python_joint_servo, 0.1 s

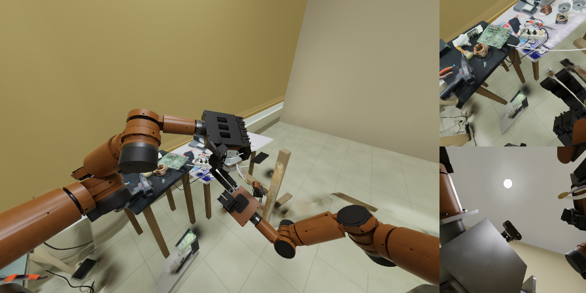R joints 141 -82 -21 49 -80 -75 131, 491 -80 235, -35 1 94, -15 -99 -4, 150, tips -94 -45 167, -184 -207 115, -161 -231 112, -37 -90 42, -19 -109 35. L joints 4 93 -39 -82 -39 54 -3, 529 -29 325, 22 20 -96, 76 -64 4, 58, tips -92 68 154, -121 145 149, -87 153 150, -36 90 44, -18 109 35. Torso joints 417. Base. Camera 91 -1 657, 85 0 -53, 0 -100 0
right.servo_j([2.457, -1.436, -0.358, 0.860, -1.388, -1.305, 2.280])
right.gripper.move(0.150)
right.move_thumb(-0.094, -0.045, 0.167)
right.move_index(-0.184, -0.207, 0.115)
right.move_middle(-0.161, -0.231, 0.112)
right.move_ring(-0.037, -0.090, 0.042)
right.move_little(-0.019, -0.109, 0.035)
left.servo_j([0.068, 1.616, -0.673, -1.430, -0.688, 0.949, -0.052])
left.gripper.move(0.058)
left.move_thumb(-0.092, 0.068, 0.154)
left.move_index(-0.121, 0.145, 0.149)
left.move_middle(-0.087, 0.153, 0.150)
left.move_ring(-0.036, 0.090, 0.044)
left.move_little(-0.018, 0.109, 0.035)
torso.move(0.417)
base.move(0.000, 0.000, 0.000)

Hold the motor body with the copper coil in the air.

right.servo_j([2.524, -1.506, -0.392, 0.764, -1.327, -1.267, 2.324])
right.move_thumb(-0.094, -0.046, 0.167)
right.move_index(-0.184, -0.206, 0.116)
right.move_middle(-0.160, -0.231, 0.112)
right.move_ring(-0.038, -0.091, 0.042)
left.gripper.move(0.056)
left.move_index(-0.121, 0.146, 0.149)
base.move(0.000, 0.000, 0.003)
